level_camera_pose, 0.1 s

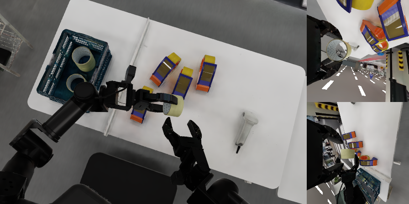R 106 1039 129, -15 62 77, -93 -35 9, 79. L 91 1092 194, 93 35 -10, 36 -92 16, 85. Camera 1293, 1 98 19, 100 -1 0
R527760282485562577407465509079 L523773298593535490536408516085

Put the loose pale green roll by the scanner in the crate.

R526756279484562577407465509080 L522773299593534491536408516043
